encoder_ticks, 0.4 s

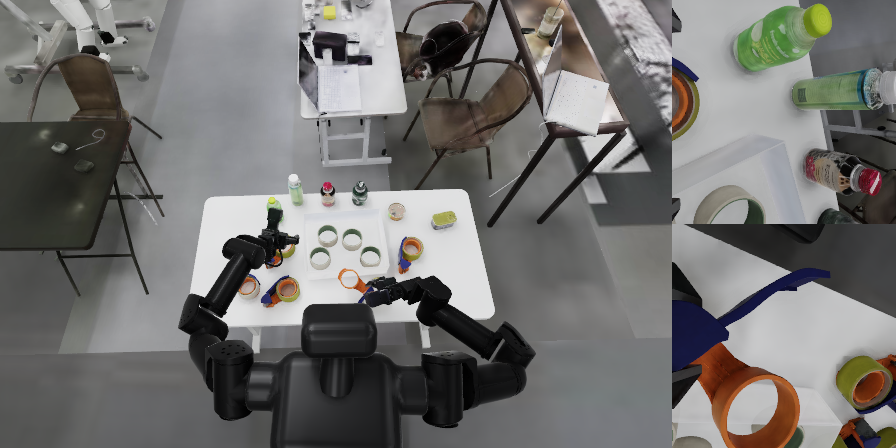R joints -23 -54 54 -115 15 16 46, 375 -108 123, 21 54 -82, 87 29 41, 44. L joints -37 35 -38 -81 59 48 16, 606 233 130, 65 -16 -74, -23 -97 1, 107. Camera -100 -17 1474, 49 3 -87, 3 -100 -2
1790,1428,2663,743,2216,2230,2569,44,1627,2449,1614,1126,2716,2598,2227,107

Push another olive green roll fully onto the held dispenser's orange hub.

1790,1428,2663,743,2216,2230,2569,0,1643,2530,1632,1121,2727,2603,2169,106
